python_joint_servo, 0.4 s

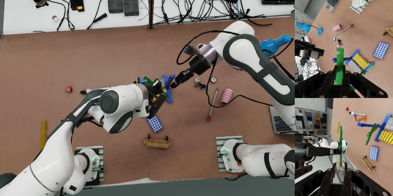R joints 16 3 13 -102 56 93 -9, 391 -63 476, -46 70 -55, 21 -51 -83, 27. L joints -34 -11 -16 -119 -16 140 91, 377 10 444, 21 -50 -84, -66 56 -50, 20. Camera 237 72 1203, 14 -1 -99, -7 -100 0
right.servo_j([0.279, 0.048, 0.226, -1.774, 0.981, 1.630, -0.150])
right.gripper.move(0.027)
left.servo_j([-0.592, -0.185, -0.277, -2.079, -0.272, 2.447, 1.582])
left.gripper.move(0.020)

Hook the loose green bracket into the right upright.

right.servo_j([0.293, 0.032, 0.262, -1.828, 0.999, 1.699, -0.153])
right.gripper.move(0.026)
left.servo_j([-0.592, -0.186, -0.276, -2.080, -0.272, 2.447, 1.582])
left.gripper.move(0.000)
